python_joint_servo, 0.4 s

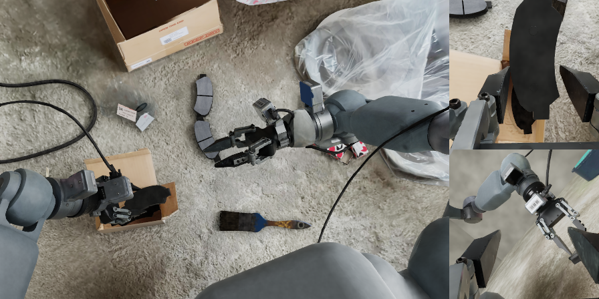R joints -25 48 -64 62 97 9 -79, 340 -34 291, 0 99 17, 66 13 -74, 66. L joints 43 -39 16 -93 -1 14 65, 332 135 175, -11 -55 -83, -99 8 7, 47. Camera 108 32 1445, 20 -8 -98, -36 -93 0
right.servo_j([-0.439, 0.843, -1.112, 1.077, 1.695, 0.165, -1.382])
right.gripper.move(0.066)
left.servo_j([0.752, -0.687, 0.288, -1.627, -0.024, 0.248, 1.130])
left.gripper.move(0.047)

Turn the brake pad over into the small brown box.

right.servo_j([-0.439, 0.842, -1.112, 1.076, 1.695, 0.165, -1.382])
right.gripper.move(0.068)
left.servo_j([0.694, -0.704, 0.367, -1.677, 0.130, 0.305, 1.139])
left.gripper.move(0.002)
